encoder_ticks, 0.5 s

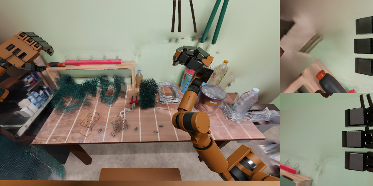R joints 132 -93 -127 -100 -70 73 147, 582 -171 408, 35 90 25, -85 19 49, 41, tips -135 -53 130, -141 -101 129, -117 -128 128, -95 -153 115. L joints -126 -44 -96 52 -142 -65 -44, 744 619 291, 53 37 -76, 75 21 62, 69, tips -132 54 133, -162 132 128, -138 161 128, -110 183 116. Torso joints 390. Base. Head 0 43. Camera 84 2 627, 73 0 -68, 0 -100 0
3545,990,600,910,1252,2881,3716,41,-135,-53,130,-141,-101,129,-117,-128,128,-95,-153,115,613,1549,961,2642,428,1312,1547,69,-132,54,133,-162,132,128,-138,161,128,-110,183,116,390,0,0,2048,2048,2537

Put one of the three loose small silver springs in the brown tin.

3464,1021,604,855,1166,2778,3680,40,-135,-53,131,-142,-101,129,-118,-128,128,-95,-154,115,614,1549,960,2643,428,1314,1546,68,-132,54,133,-162,132,128,-137,160,128,-110,183,116,390,0,0,2050,2048,2537
